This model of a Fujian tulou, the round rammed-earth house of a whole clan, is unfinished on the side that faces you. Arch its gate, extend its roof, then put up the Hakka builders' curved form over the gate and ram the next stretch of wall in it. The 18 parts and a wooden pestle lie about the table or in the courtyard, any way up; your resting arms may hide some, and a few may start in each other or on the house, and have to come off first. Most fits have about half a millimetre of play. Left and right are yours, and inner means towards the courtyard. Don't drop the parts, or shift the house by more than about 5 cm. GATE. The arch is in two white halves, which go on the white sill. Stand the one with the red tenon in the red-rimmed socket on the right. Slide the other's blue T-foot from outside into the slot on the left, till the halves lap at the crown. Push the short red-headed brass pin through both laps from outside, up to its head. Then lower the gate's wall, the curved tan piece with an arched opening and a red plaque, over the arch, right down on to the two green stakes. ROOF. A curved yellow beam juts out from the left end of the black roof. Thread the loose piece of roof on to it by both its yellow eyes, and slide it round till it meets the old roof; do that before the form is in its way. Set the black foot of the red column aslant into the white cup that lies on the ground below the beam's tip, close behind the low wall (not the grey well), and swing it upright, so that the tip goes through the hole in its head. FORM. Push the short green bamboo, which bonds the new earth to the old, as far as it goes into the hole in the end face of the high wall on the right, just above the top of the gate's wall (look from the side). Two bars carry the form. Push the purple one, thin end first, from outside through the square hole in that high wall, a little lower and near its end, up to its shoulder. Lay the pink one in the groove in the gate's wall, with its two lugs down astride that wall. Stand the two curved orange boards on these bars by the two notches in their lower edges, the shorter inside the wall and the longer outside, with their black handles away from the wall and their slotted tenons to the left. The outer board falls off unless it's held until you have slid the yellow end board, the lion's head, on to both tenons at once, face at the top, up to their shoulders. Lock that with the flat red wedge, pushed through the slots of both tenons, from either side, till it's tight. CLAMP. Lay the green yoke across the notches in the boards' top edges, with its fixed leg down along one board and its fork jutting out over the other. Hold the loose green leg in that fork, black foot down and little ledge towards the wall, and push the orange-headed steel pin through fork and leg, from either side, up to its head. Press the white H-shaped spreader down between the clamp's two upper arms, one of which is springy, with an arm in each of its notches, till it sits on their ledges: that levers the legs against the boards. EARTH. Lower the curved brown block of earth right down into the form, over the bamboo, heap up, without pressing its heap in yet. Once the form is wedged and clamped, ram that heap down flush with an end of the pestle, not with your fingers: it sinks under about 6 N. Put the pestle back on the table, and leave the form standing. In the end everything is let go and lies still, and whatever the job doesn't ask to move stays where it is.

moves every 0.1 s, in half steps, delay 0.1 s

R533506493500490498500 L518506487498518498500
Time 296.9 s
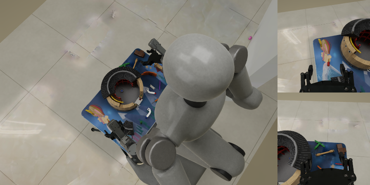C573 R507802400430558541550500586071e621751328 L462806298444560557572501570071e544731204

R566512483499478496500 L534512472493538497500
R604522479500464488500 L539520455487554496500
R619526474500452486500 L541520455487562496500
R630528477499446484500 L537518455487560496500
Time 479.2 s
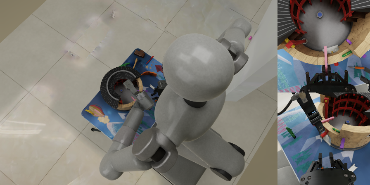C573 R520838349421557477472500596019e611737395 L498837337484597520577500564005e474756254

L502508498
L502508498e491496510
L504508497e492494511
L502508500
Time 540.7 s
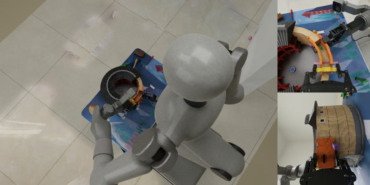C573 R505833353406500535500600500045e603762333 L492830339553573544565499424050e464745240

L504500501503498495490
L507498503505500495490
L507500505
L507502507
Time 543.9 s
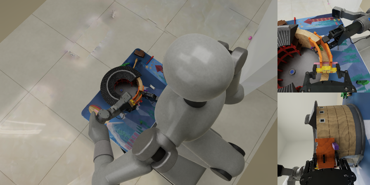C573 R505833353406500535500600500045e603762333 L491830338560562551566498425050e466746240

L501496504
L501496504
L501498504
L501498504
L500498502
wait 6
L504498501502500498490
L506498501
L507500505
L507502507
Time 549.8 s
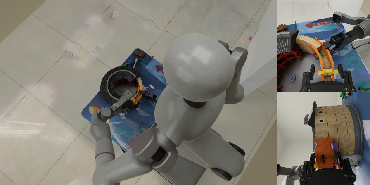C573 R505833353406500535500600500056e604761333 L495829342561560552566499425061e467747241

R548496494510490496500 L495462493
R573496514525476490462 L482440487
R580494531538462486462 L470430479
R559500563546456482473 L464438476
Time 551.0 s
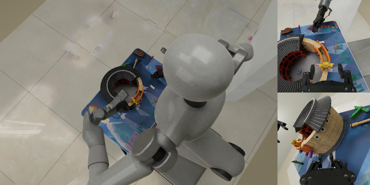C573 R519835382412532465494566575019e614748380 L488812336561561551566498425061e463739232

R501506581550452484500
R503506583550452484500
R502504585548454484500
R506504584548454484500
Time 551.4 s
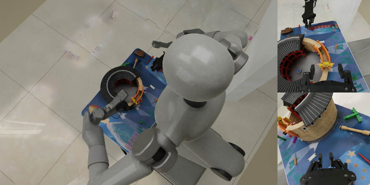C573 R521838397433557453471539587019e607742393 L488812336560561551566498425061e463739232

R510504586548454484500
R515506589548454484500
R513506593548452484500
R513512593546456484500
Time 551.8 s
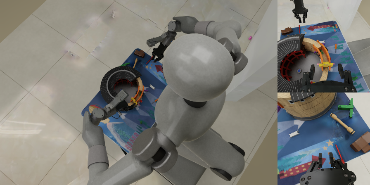C573 R524841414458580458445514582019e598737400 L488812336560561551566498425061e463739232

R511516591542460485500
R503534556527472490500
R492548526515484495500
R495534505508492497500
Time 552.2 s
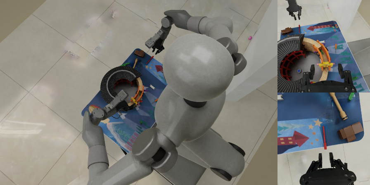C573 R526846429474592472427501568019e589736404 L488812336560561551566498425061e463739232

R500510500
hold
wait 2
R502510498
R501518496
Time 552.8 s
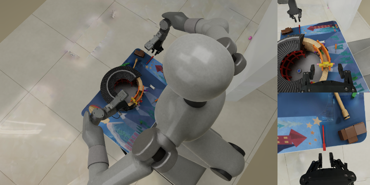C573 R526849429476593473425500567019e585738403 L488812336560561551566498425061e463739232

R497522492
R495522493
R495520493
R495516495
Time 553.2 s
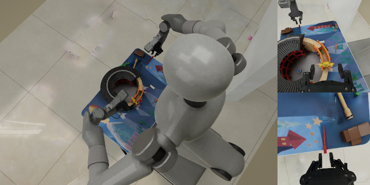C573 R526854428476593473425500566019e582739401 L488812336560561551566498425061e463739232

R497514496
R495512497
R497514494
R495514495
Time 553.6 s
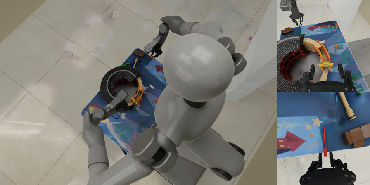C573 R525856427476593473425500567019e579741400 L488812336560561551566498425061e463739232

R497508496
R498504498500500500494
R498504500500500500494
R500502498500498500483
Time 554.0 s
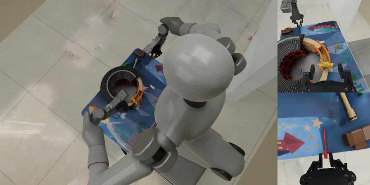C573 R525858426476593473425500567015e577742399 L488812336560561551566498425061e463739232

R500500498500498502486
R500500500500500502494
R502502500498500500494
R502500498498500500494
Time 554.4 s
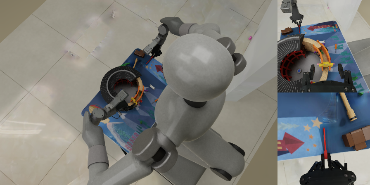C573 R524858426476593473425499566007e577742399 L488812336560561551566498425061e463739232

hold
hold
hold
hold
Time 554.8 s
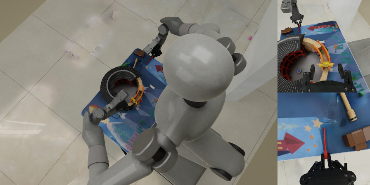C573 R524858426476593473425500566007e577742399 L488812336560561551566498425061e463739232

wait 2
R498482486496504499494
R498464474492506499494
R496454440480514501494
R495454410470524503494
R498458389460530503494
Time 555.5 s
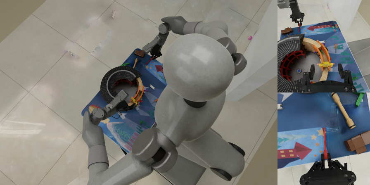C573 R523851418472590465432507573007e587740400 L488812336560561551566498425061e463739232

R503460380454534502494
R509466379450538502494
R512470378446540503494
R519476381445542501494
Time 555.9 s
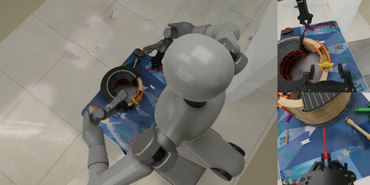C573 R521842394457573447452532582007e600740397 L488812336560561551566498425061e463739232

R522478385445542501494
R526482386445540501494
R526486386445540501494
R521486383443542501494e551528427
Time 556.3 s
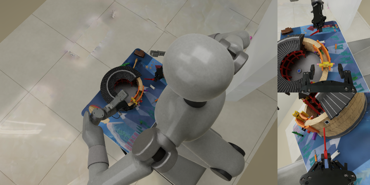C573 R524837373438549439476563574007e611743388 L488812336560561551566498425061e463739232

R519484383443542501494e549528417
R507484379443542501494
R494484379444542503494
R473486383446542503494
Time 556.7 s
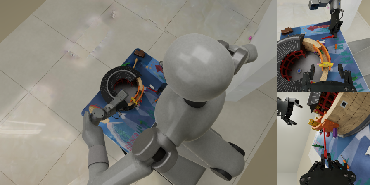C573 R525833351419524447494587548007e618749372 L488812336560561551566498425061e463739232

R461490389448540502494
R450492403456534501494
R446496420464528502494
R451496437472520503494
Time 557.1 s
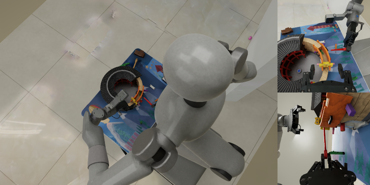C573 R517831331406507466501599517007e617756354 L488812336560561551566498425061e463739232

R457498446478516502494
R463498459484512501494
R468498467488510500494
R474502480492506499494
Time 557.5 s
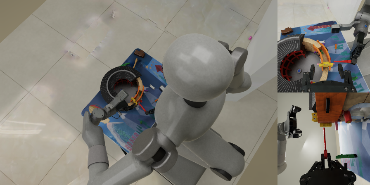C573 R508831322403502476501600502007e611760344 L488812336560561551566498425061e463739232

R480502487494502501494
R482504501
R483502507
R491500506
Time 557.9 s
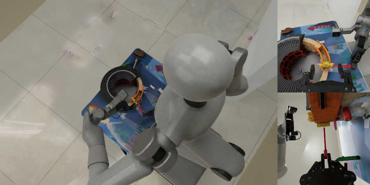C573 R505832320403501478502600499007e608761341 L488812336560561551566498425061e463739232

R496498501
hold
hold
R496498501
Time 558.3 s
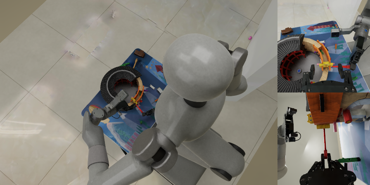C573 R504832321403501478501600499007e608761342 L488812336560561551566498425061e463739232

R494496501498498498494
R492496503
R493496509
R494500511
R490500514
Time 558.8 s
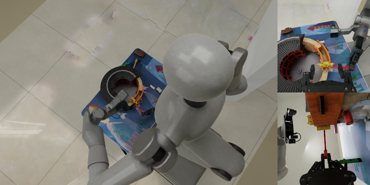C573 R503831321403502477502600498007e608761342 L488812336560561551566498425061e463739232

R493500509
R499500504
hold
hold
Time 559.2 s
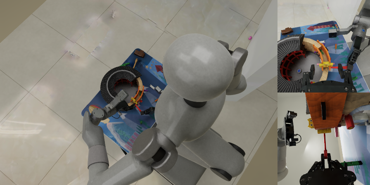C573 R502831322403502477502600498007e607761343 L488812336560561551566498425061e463739232

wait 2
R500500502
R495500509
R490500516
R490500514
R490500512
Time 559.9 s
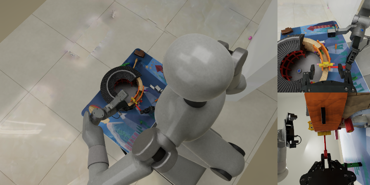C573 R501831324403502477502600498007e607761344 L488812336560561551566498425061e463739232

R490502512
R490502514
R490500512
R490500512
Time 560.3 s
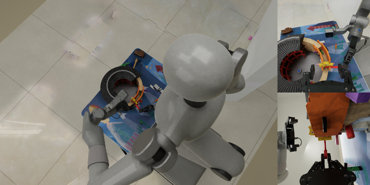C573 R499831326403502477502600498007e606762345 L488812336560561551566498425061e463739232

R490500514
R493500509
R497502505
hold
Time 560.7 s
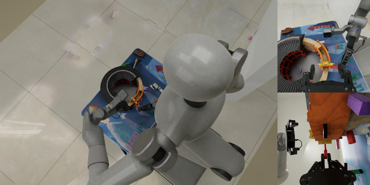C573 R498831328403502477502600498007e605762345 L488812336560561551566498425061e463739232

hold
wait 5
R497500505498500500494
R492500511
R493500509
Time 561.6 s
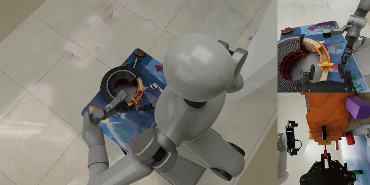C573 R498831328403501477502600497007e604762346 L488812336560561551566498425061e463739232

R493500509
R493500509
R492500511
R492500511
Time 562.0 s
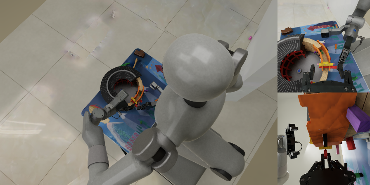C573 R496831330403501477502600497007e603763346 L488812336560561551566498425061e463739232

R492500511
R493500509
R497500507
R497500507
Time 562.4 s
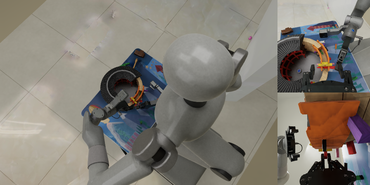C573 R495831331403501476502600497007e603763347 L488812336560561551566498425061e463739232

R499500506
R499500506
R499500506
R499500506
R499500504
R499500504
R499500504
R499500504
R499500504
R499500504
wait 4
R500500502500500500514
hold
R500500498500500500509
R500500490
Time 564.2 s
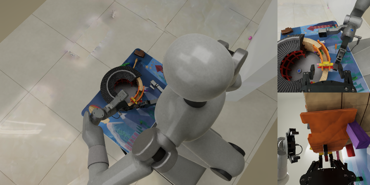C573 R495832333403501477502600497017e603763347 L488812336560561551566498425061e463739232

R501500492
R501500492
R501498492
R524498500
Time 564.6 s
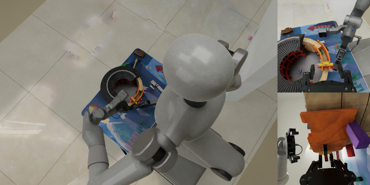C573 R495832333403502477502600497018e603763348 L488812336560561551566498425061e463739232

R550498508502496500500
R577506536517488495500
R586506557531482491500
R585506583545476489500
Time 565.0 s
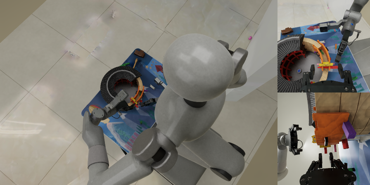C573 R505832337404505472504600505018e610759353 L488812336560561551566498425061e463739232

R578504593551472488500
R545506612557468487500
R517508617559466486500
R481502621561466488500e490470575
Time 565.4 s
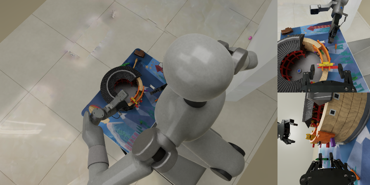C573 R517834357413528459508590543018e619750370 L488812336560561551566498425061e463739232

R466504615563466486500e476478565
R451500611561468488500
R447502610561466488500
R443504609561464488500
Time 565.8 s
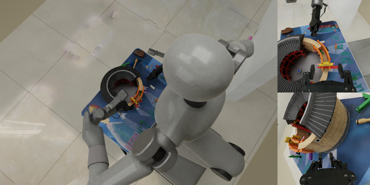C573 R511836379428555458501562579018e613746383 L488812336560561551566498425061e463739232

R441504611561466488500
R435510612559468486500
R428516607555470487500
R417520589547474490500
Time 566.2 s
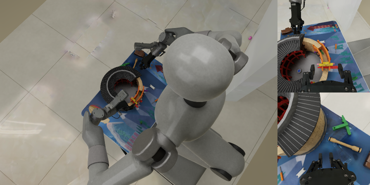C573 R500839401444578471483524596018e599744393 L488812336560561551566498425061e463739232

R417528572539478492500
R430536540525484494500
R446540519516492497500
R476528504506496497500
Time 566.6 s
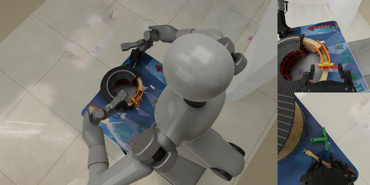C573 R485846414451586484471501596018e581746395 L488812336560561551566498425061e463739232

R494512499
hold
R502502498
R504502497
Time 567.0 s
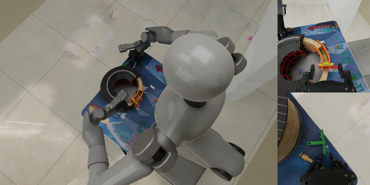C573 R483848414452587485470500595018e575747394 L488812336560561551566498425061e463739232

R504502497
R502502498
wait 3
R495514497
R489524496
R485526494
R488518498
R492514499
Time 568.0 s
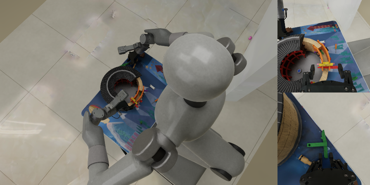C573 R482852413453587485470500595018e571748392 L488812336560561551566498425061e463739232

R492512499
R490512500
R489512498
R492510499
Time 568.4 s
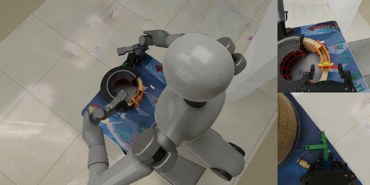C573 R481855413453587485470500595018e567748391 L488812336560561551566498425061e463739232

R494506499
R494502501
R496500501500500502482
R498500500500500502482
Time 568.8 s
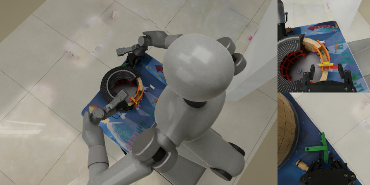C573 R480856413453587485470500595014e564748390 L488812336560561551566498425061e463739232

R498500500500502500491
R500500500500502500492
R498500500500500500492
R500500500500500500492
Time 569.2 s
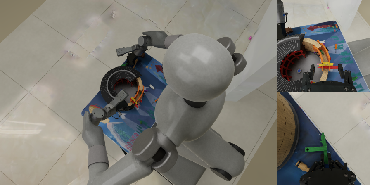C573 R479856413452587485470500595009e564748389 L488812336560561551566498425061e463739232

hold
hold
hold
hold
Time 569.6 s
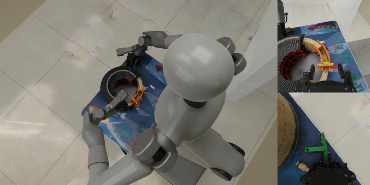C573 R479856413452587485470500595009e565748390 L488812336560561551566498425061e463739232

R510480496498498502492 L511496504514512510460
R519462493 L522492509527526518460
R548448486491494508492 L530490507536536524467
R569442476486488514492 L532488509543542529486
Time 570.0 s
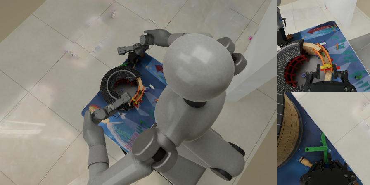C573 R482851412451585483469501595009e573747392 L490811337561560552555515418027e462739232

R595442476483486517492 L532486511546546531495
R600440469481484519492 L530488511545546529500
R601440463483482521492 L530488509547544529500
R596442456485480523492 L528490508547544529500
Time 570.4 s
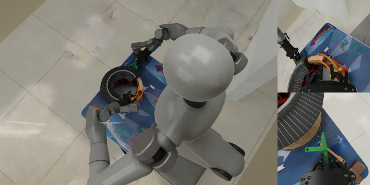C573 R499838406442575467458508591009e595742397 L495808339564557551519552417018e462740234

R585448435487478522492 L532490509545546529500
R572450417488478524492 L529488514548544531500
R548460397490476524492e556484483 L529488516545540527500e518524513
R534468387491476522492e541496479 L531490515542538523500
